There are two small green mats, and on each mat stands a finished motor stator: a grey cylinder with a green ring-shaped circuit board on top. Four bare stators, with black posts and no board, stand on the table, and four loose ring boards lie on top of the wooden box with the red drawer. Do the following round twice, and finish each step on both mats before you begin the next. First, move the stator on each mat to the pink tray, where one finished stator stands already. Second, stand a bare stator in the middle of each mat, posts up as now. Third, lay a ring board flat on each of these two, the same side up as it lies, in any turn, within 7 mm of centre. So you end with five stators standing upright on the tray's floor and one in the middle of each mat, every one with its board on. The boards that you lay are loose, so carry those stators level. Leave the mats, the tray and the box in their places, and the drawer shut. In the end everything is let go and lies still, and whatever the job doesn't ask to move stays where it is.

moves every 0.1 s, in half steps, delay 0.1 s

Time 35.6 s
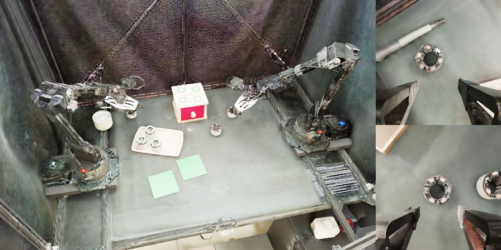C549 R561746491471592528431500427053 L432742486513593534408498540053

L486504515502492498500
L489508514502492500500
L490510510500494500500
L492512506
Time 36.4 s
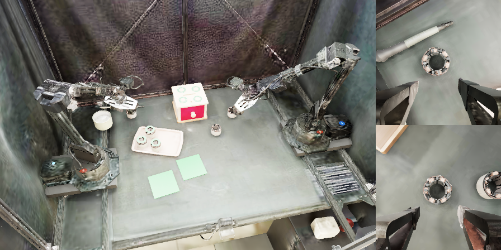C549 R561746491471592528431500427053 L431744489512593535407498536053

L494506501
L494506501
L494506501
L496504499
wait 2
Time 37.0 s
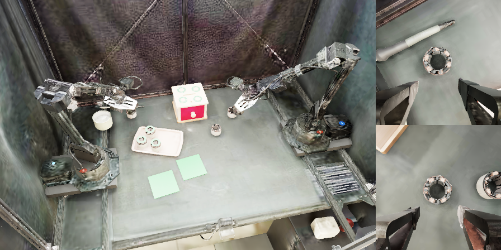C549 R561746491471592528431500427053 L430745489511593535406498535053

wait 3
L503516513
L506530526
L510536537
L513534542
L512526540
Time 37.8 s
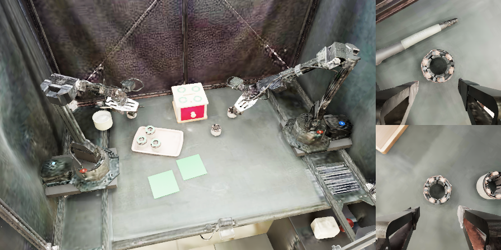C549 R561746491471592528431500427053 L431751492511594533406498535053

L509518533
L509508525
L506502518
L505496513
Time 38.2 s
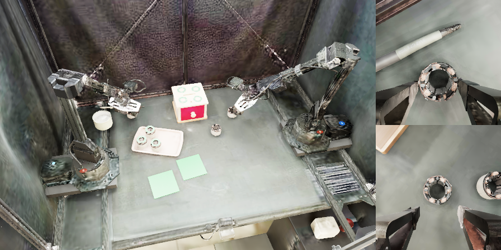C549 R561746491471591528431500427053 L432755495511594534406498535053

L504494511
L504494509
L504492509
L502492509
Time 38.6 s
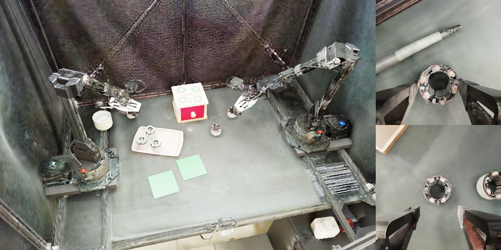C549 R561746491471591528431500427053 L432756496511594534406498535053

L504492509
L503494505502500500479
L502498500500500500479
L502498500500500500486
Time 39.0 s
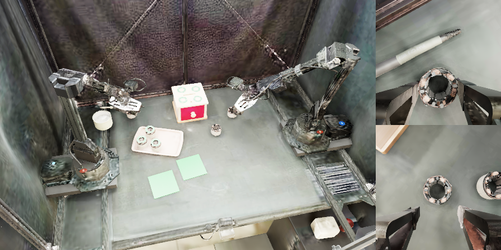C549 R561746491471591528431500427053 L433755497511593535406498535046

L502498500500500500486
L500500500500500500486
L502494500
L502490500
L504464493500502500490
L509440488
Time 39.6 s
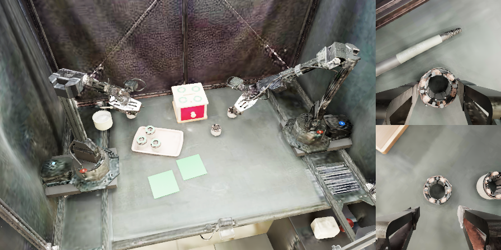C549 R561746491471591528431500427053 L432755496510594534406498535046

L519430471504508499490
L529436455504514499490
L535448438502518498490
L533462427498520500490
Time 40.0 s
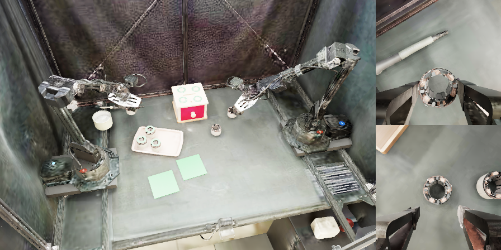C549 R561746491471592528431500427053 L435744491513593535408498539046

L533470425498522500490
L534474424500524500490
L536478422500526500490
L535484420498528502490
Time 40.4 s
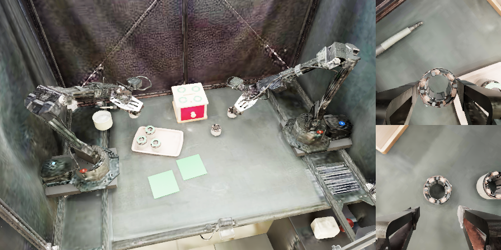C549 R561746491471592528431500427053 L441737479517593533414498551046

L535490420498530502490
L535492420498530502490
L533498417500532502490
L533502417500534502490
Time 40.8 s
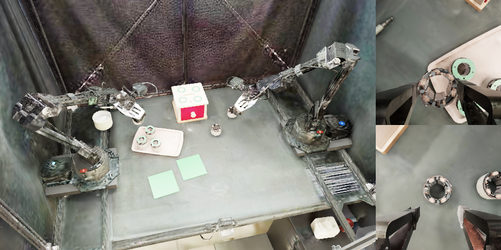C549 R561746491471592528431500427053 L448734466523593529424498565046

L533506419500536502490
L533508419498536502490
L533510419498538502490
L533512419498538502490
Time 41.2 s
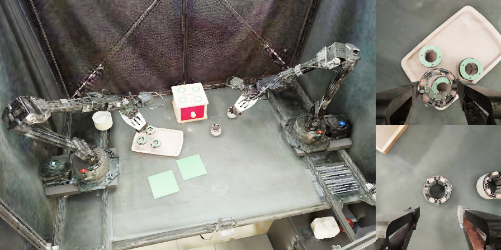C549 R561746491471592528431500427053 L454733452529593524440498580046

L533514419499540504490
L533516419499540504490
L531518419499540504490
L530520421498538502490
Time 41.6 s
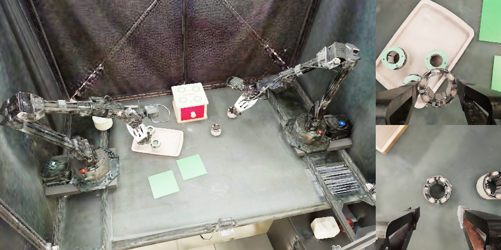C549 R561746491471592528431500427053 L460734438534593516461498592046

L530522421500538502490
L530524421499538504490
L530524421499538504490
L530522423499536504490
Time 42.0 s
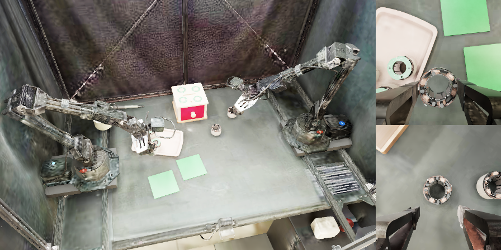C549 R561746491471592528431500427053 L466737425537593508483498599046

L534520424500536502490
L538518424500534502490
L537522426500532500490
L536524430500530500490
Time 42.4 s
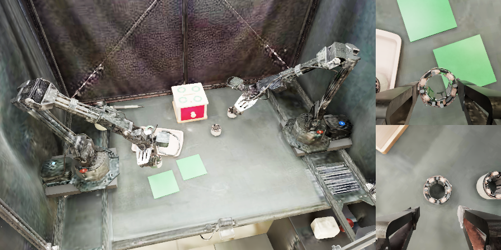C549 R561746491471592528431500427053 L471740412536593500504498600046

L525518454500520500490
L520522466500514500490
L517528469500512500490
L514522474500510500490
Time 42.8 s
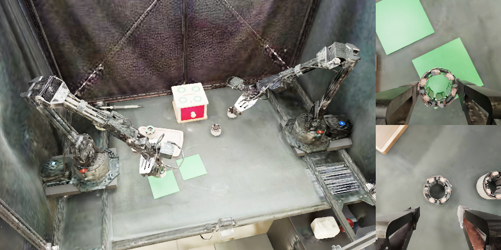C549 R561746491471592528431500427053 L475744404536593496515499599046

L511522480500508500490
L509524486500506500490
L507520489
L502520490
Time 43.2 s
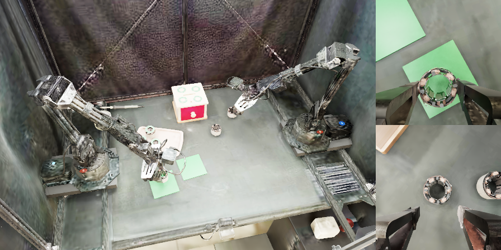C549 R561746491471592528431500427053 L477747401536593494519499598046

L499522494
L497520495
L493520496
L492520498
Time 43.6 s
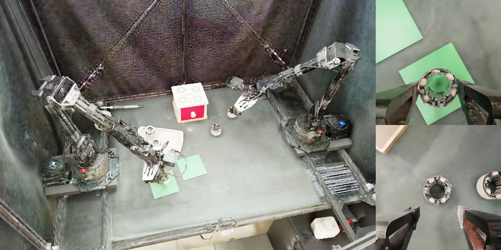C549 R561746491471592528431500427053 L478749400537593494520499598046

L492522498
L490520498
L490522498
L490522498
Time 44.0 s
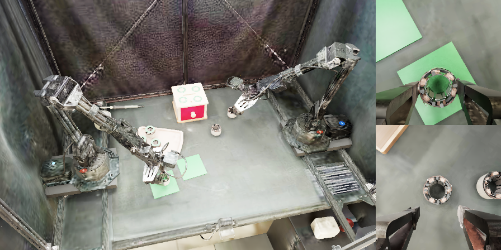C549 R561746491471592528431500427053 L478751400537593494520499598046

L492516498
L490512498
L490510498
L492510498
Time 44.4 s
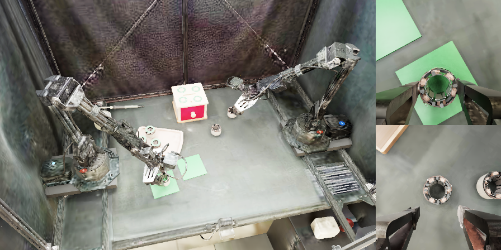C549 R561746491471592528431500427053 L478752400537593494520499598046

L490510500
L492506498
L494506499
L496504499
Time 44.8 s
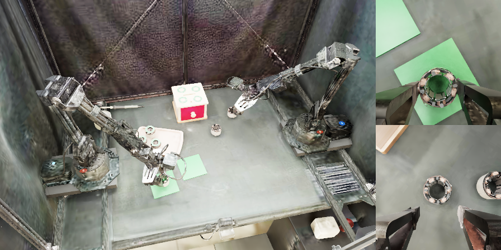C549 R561746491471592528431500427053 L477753400536593494520499598046

hold
hold
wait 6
R492514510 L500502500502500500514
R483532519 L500500500500500500507
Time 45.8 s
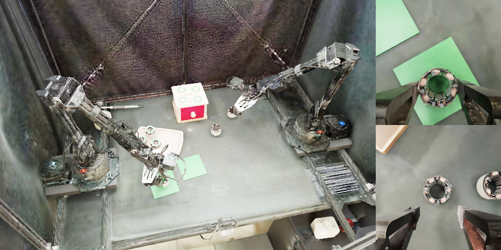C549 R561746491471592528432500427053 L477753400536593494521499598047

R476540525 L500494500500500500506
R473542529 L500490500
R478534526 L500462500
R479526522 L504436501
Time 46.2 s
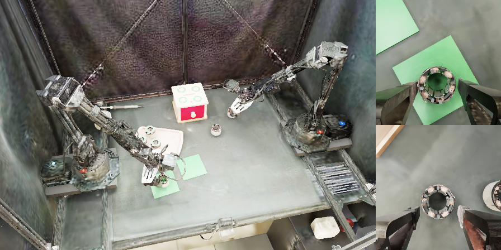C549 R557753494471592527432500427053 L476753400535594494521499598052

R486516515 L511422513501496496500
R492510510 L515420526499490494500
R494504507 L517434551499480494500
R499502506 L521442568500474492500
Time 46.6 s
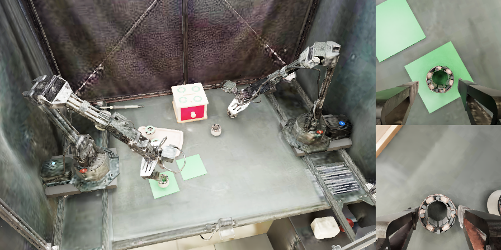C549 R555756496471592527432500427053 L477741402536593495518498598052

R497500503 L523452579500470490500
R497500503 L523456581500470490500
R499500504 L523458581500470490500
L524458583503470488500
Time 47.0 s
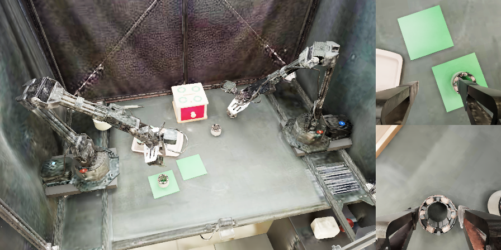C549 R555756496471592528432500427053 L479735414540592501501499600052

R500500502500502500479 L524460583503472488500
R500502500500500500479 L524460585503472488500
R500494500500500500487 L522460585503472486500
R500488500500500500487 L524460585503474486500
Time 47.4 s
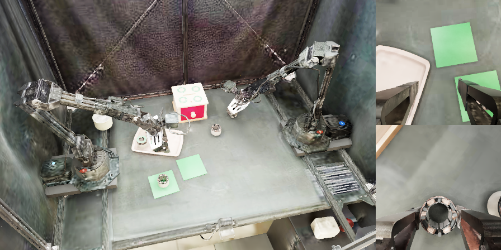C549 R555756497471591528431500427045 L482729428544589509484498599052

R495464493500496500487 L524460585505474487500
R489438485500492500490 L521464587505474489500
R473426467501486504490 L523466587505476487500
R460426450501478506490 L522468591505476487500
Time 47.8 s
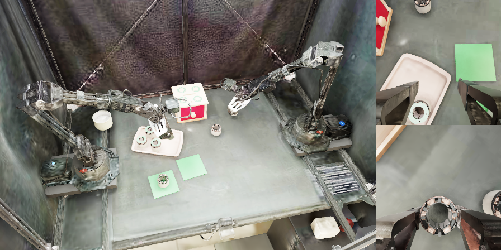C549 R555751496472592527433501426045 L485724441548586517470498595052

R451436436501472506490 L522468591507476487500
R449442433501470504490 L520470591507478489500
R448452429499468504490 L522474591507480489500
R447456426499466504490 L522476593507480487500
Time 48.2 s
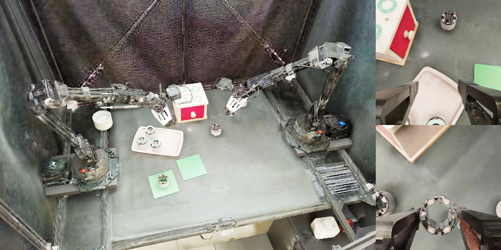C549 R548743486468592522445501416045 L488721456550583526457497590052

R447460426501466506490 L520480593507480489500
R447466425501466504490 L520482593508482490500
R446474422499468504490 L520488593508482490500
R446482420500468502490 L520496595508482490500
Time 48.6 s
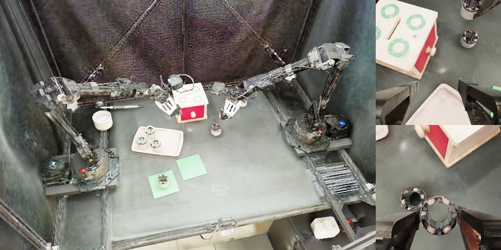C549 R540738474464592515463500407045 L491720470550579534448497585052

R447490418500466502490 L518498592507484489500
R449494419500466502490 L517504590506486491500
R448496421499468504490 L515502579506488491500
R448498421500470502490 L513500571508488494500
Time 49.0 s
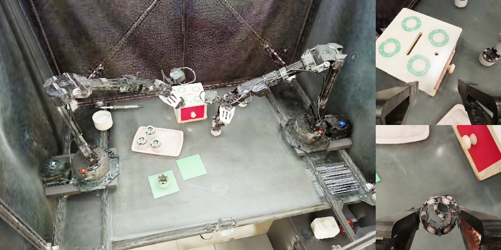C549 R532738462462592508481500402046 L494722484551576540440497580052

R446500420499470504490 L512502556505492495500
R449500419499470504490 L510500547505494495500
R449502419499472504490 L506498538505494495500
R449504419499472504490 L505496534505494495500
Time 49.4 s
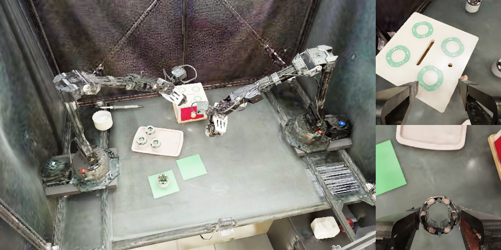C549 R524740450462592501498500400046 L496725491550575543437497578052

R447502418499474504490 L504496528505496495500
R449504419497474503490 L503496525505496495500
R451502417497474503490 L503494521503496497500
R449500417499476504490 L502494517
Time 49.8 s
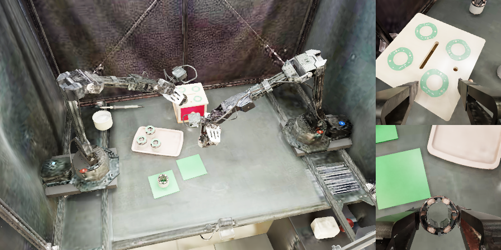C549 R516743438462592495513500401046 L496727494550574545436497577052

R451504417499478504490 L500496516
R456506422499480504490 L501494515
R471500440497486503490 L503490515503498495500
R474500453497488503490 L499490512
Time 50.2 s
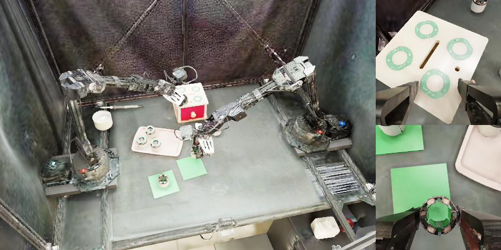C549 R509747427463593491523500403046 L496729494550574545436497577052

R476502460499490504490 L499488512
R478504460499490504490 L498490510
R485494466499492504490 L495490511
R490494473499494506490 L495490511
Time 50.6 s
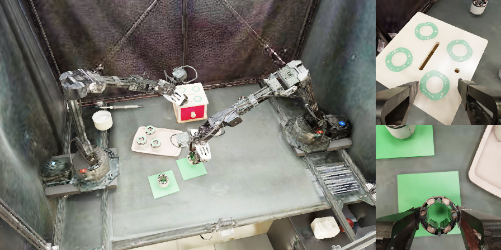C549 R506751423464593489527500404046 L497729495551574545436498577052

R493498478499496506490 L496492507
R494498480499496506490 L499492504
R494490480497496503490 L503492503
R498486481 L502492502
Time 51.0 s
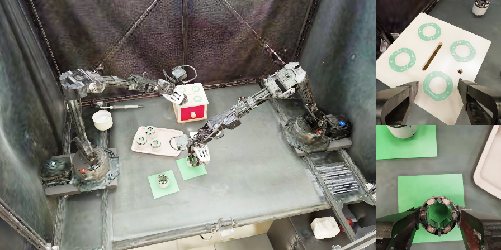C549 R505753422464593489528500404046 L496729495550574545435497576052

R496482481497496503490 L502494502
R496480483499496506490 L502492502
R496480483499496506490 L502494502
R498482483499496504490 L503492503
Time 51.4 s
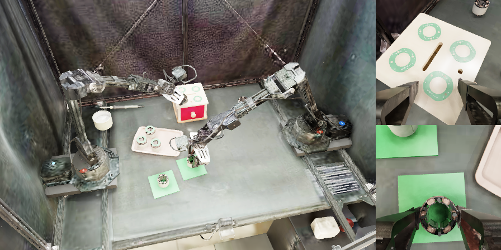C549 R505754422464593489528499404046 L496728496550574545435497576052

R497486487 L502494502
R496492491
R497496497
R494500499
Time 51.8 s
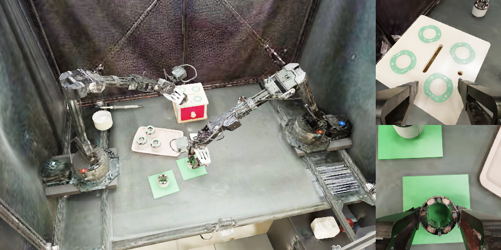C549 R505754420464592488529499404046 L496728496551573546435497576052

R498508500
R500508500
R502508498
R502506500
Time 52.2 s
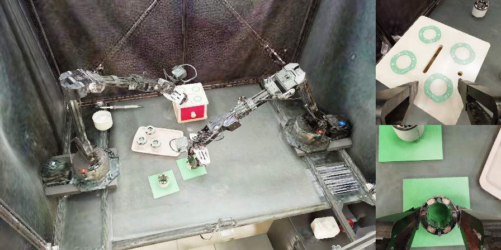C549 R504753420462592488529499404046 L496728496551573546435497576052

R502506498
R502504500
R502504500
R504506501
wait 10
R498498500500500502514 L500506498
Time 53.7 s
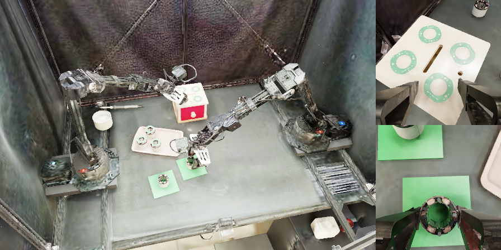C549 R505754420463592488530499405046 L496728496551573546435497576052

R498498500500500502508 L498512500500500502500
R500500500500500500507 L498516498
L498520498497500503500
L497526497495498505500
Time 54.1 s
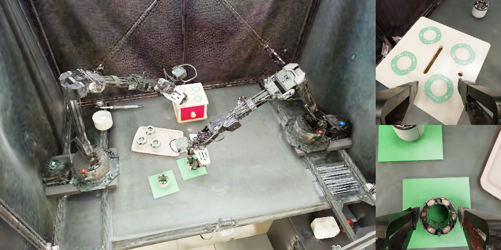C549 R504754420462592488530499405052 L496727496551573546436496576052

L497530495495498505500
L499526496495500505500
L499526496495500503500
L499526496495500503500
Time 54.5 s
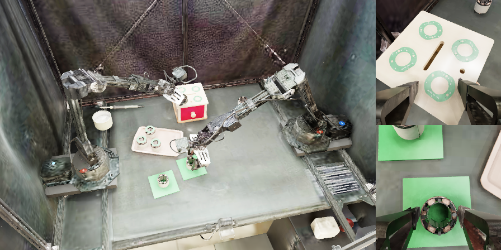C549 R505754420462592488530499405052 L496730496549574545435497576052

L499528496497500505500
R500500500 L500500500500500500500
L500500500
L498504500
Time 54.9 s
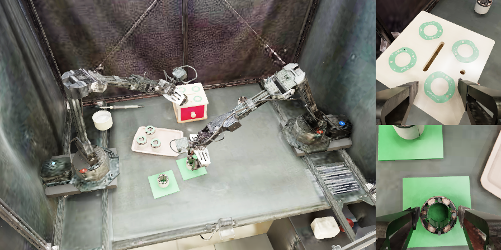C549 R505754420463592488530500405052 L496730496549574545435497576052

hold
L498504500
L498504500
R502502498 L498504500
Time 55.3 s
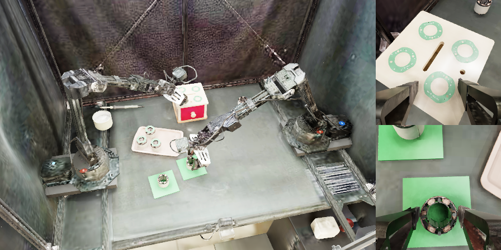C549 R505754420462592488530500405052 L496730496550574545435497576052

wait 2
L500502498500500500477
L500504498500500500477
R502476500 L500504498500500500487
R500452500 L498504500500500502488
